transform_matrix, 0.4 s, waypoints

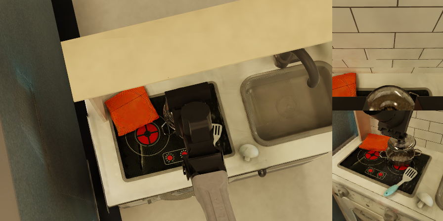R 429 -16 87, 78 0 -63, 0 -100 0, 13. Camera 191 89 1438, 18 -4 -98, -24 -97 0
matrix: 0.626 -0.003 0.780 0.429 0.000 -1.000 -0.003 -0.016 0.780 0.002 -0.626 0.087; gripper: 0.013

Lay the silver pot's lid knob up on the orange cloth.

matrix: 0.620 -0.003 0.785 0.432 -0.003 -1.000 -0.001 -0.016 0.785 -0.002 -0.620 0.090; gripper: 0.000
